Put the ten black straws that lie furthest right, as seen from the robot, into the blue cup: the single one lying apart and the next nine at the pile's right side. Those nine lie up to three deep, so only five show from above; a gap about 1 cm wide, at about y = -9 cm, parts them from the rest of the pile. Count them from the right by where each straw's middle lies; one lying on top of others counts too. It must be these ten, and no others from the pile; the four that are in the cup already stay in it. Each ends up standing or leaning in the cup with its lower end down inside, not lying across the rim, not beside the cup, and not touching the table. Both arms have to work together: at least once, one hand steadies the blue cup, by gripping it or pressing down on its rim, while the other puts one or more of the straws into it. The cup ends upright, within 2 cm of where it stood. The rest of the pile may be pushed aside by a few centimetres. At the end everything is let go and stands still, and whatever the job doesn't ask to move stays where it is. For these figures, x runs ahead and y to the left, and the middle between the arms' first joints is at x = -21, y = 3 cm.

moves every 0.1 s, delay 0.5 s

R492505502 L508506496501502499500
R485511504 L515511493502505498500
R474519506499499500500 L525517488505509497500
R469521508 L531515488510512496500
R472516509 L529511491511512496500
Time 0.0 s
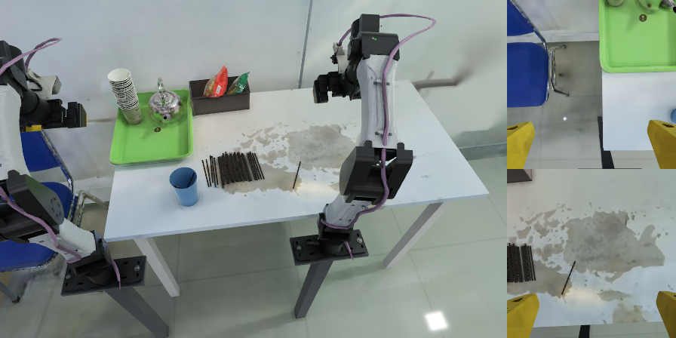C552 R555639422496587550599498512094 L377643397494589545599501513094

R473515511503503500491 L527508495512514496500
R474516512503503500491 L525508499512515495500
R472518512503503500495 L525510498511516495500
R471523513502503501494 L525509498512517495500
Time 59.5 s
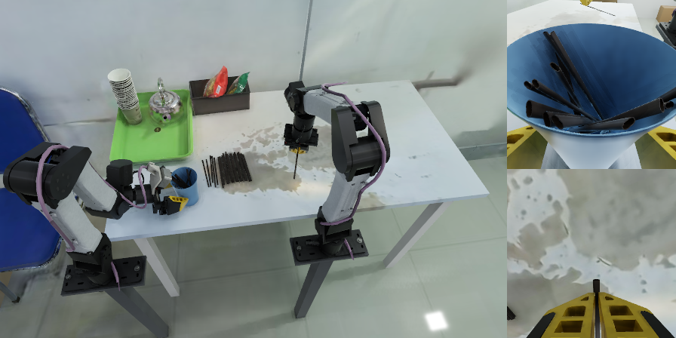C552 R534693424502598518599501485003 L447703390591529529532497405069

R500487505506499499500
R500487506506499500500
R500487506506499500500
R499487506507499500500
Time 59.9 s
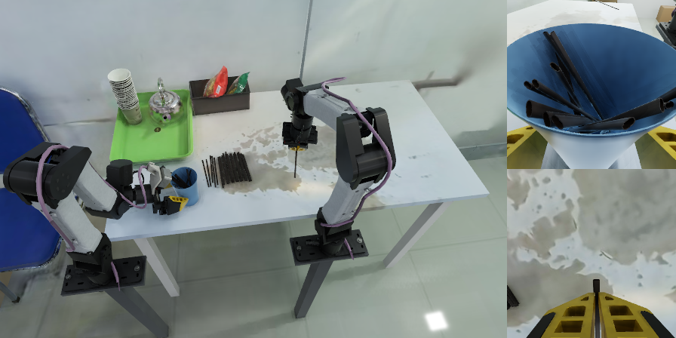C552 R533690422503598521599500489003 L447703390591529529532497405069

R499487507507499500500
R499487507507500500500
R499487507507500500500
R499487507507499500500
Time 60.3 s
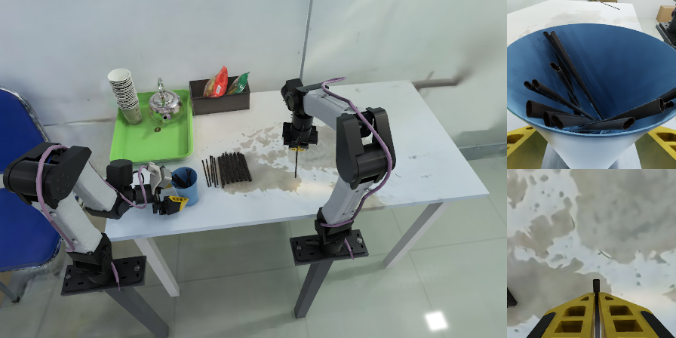C552 R533690422503598520599499489003 L447703390591529529532497405069

R499487507507500500500
R493480506509497500500
R487474506512494499500
R477465506516491499500
R470458506519489500500
R459450507523487502500
R451445508527486504500
R443442505528484507500
R439440503529483509500
R436439500529482511500
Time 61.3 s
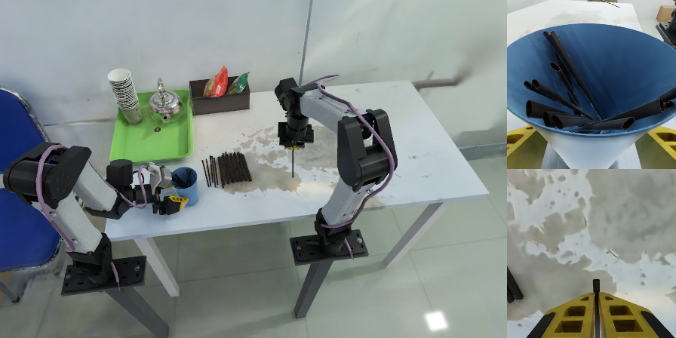C552 R527685421502596527600498499003 L447703390591529529532497405069

R434439498529481512500
R433439495528481514500
R433438494528480515500
R433439492527480517500
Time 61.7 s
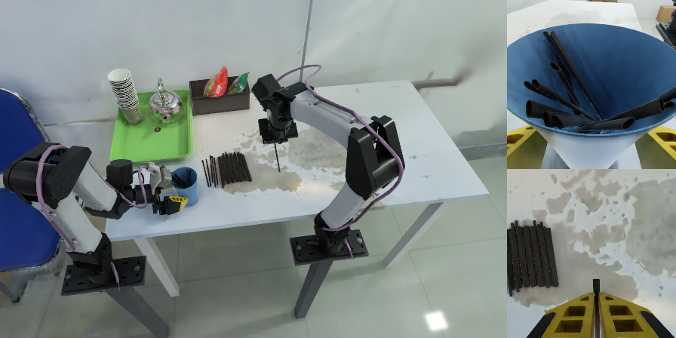C552 R510674418491590543598499521003 L447703390591529529532497405069

R433440491526480519500
R434445489524479520500
R434449486522478521500
R437450484522477523500
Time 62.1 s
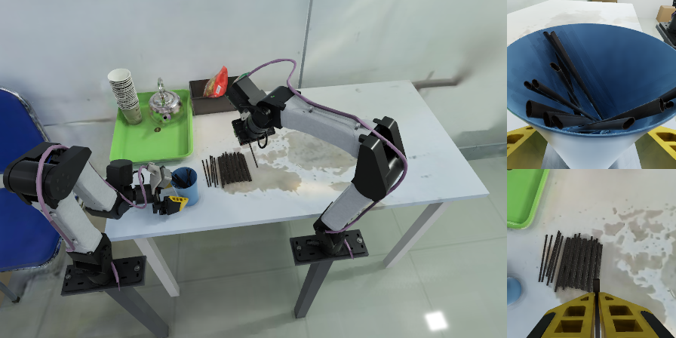C552 R489664412473579555589500545003 L447703390591529529532497405069

R439451481521476524500
R447451479521476527500
R452448478520476529500
R459447478520476532500
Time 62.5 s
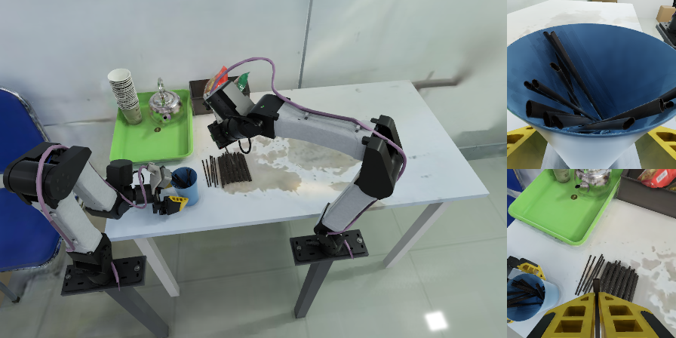C552 R471655406450565558576500565003 L447703390591529529532497405069

R465442477521476536500
R475461480520479537500
R483479483520481536500
R493505489515489530500
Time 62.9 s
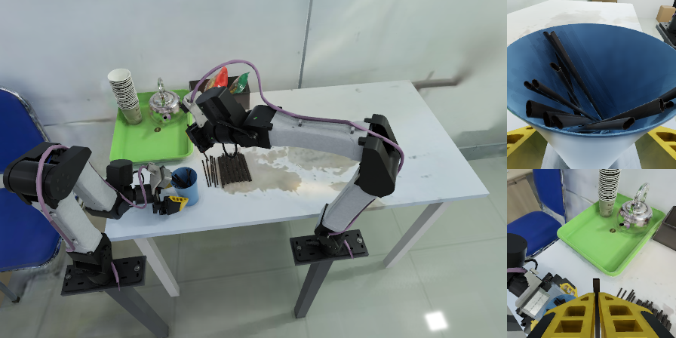C552 R456650399428547551558500581003 L447703390591529529532497405069

R497519493511495525500
R500521497508498519500
R500517498507499516500
R500504499506499515500
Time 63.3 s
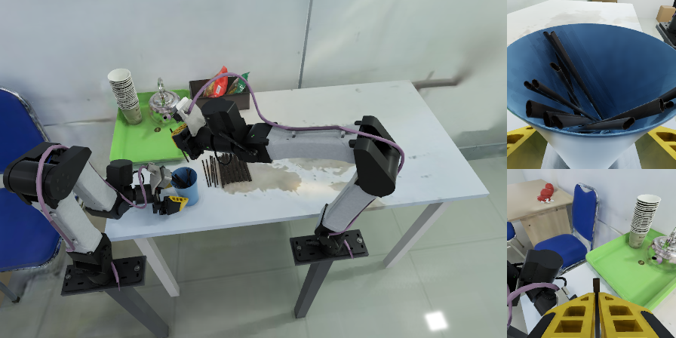C552 R448652394411525538540501592003 L447703390591529529532497405069

R500501499506500513500
R501497499505500510500
R501495500504501508500
R501492500503501506500
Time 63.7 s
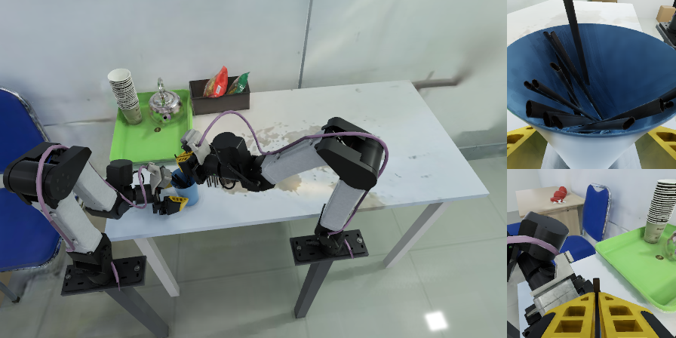C552 R448674392408521534535501594003 L447703390591529530532497405069

R501496499501501503500
R502496499
R502496500
R502496500
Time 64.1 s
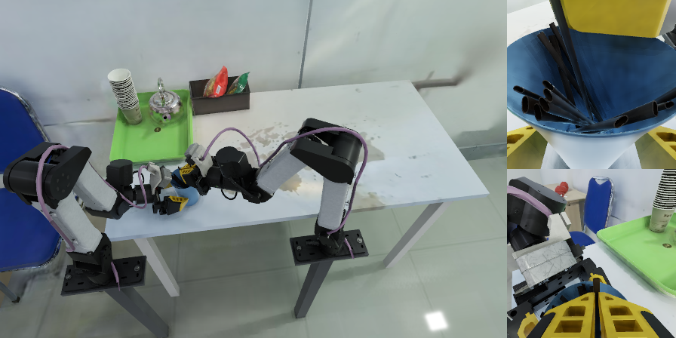C552 R448682392408520534535501594003 L447703391591529530532497405069

R502496500
R502496500
R502496500
R502496500
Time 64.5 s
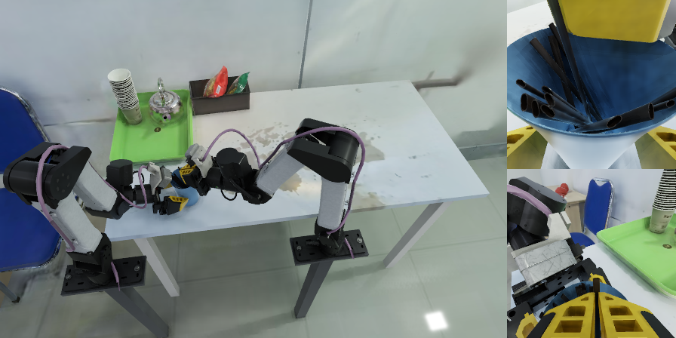C552 R448682392408519534535501594003 L447703391591529530532497405069

R502496500
R502496500
R502496500
R502496500
R501496500
R500496500
R500497499
R500496499
R500496499500499501516
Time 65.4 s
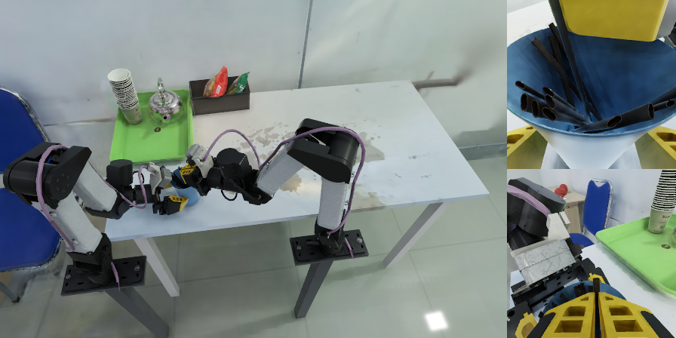C552 R449682392408519535536501593003 L447703391591529530532497405069

R499496499500499501516
R499496499500499501511
R499497499
R499497499
R499497499
